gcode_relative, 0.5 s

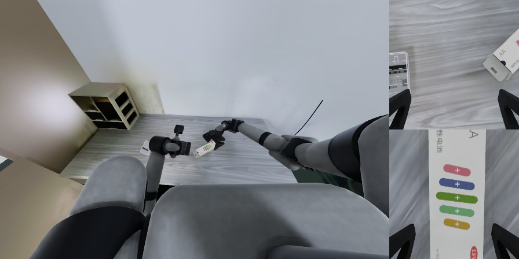R 509 -57 26, -19 31 -93, 86 51 -1, 75. L 426 142 123, 55 -13 -82, -22 -97 0, 89. Base. Camera 65 58 637, 70 0 -72, -1 -100 -1

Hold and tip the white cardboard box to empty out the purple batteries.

T1 G91 G1 X-1.0 Y4.3 Z-7.2 A1.3 B0.0 C-0.6 S61.4
T2 G91 G1 X0.7 Y0.7 Z-1.4 A0.2 B0.4 C0.1 S85.3
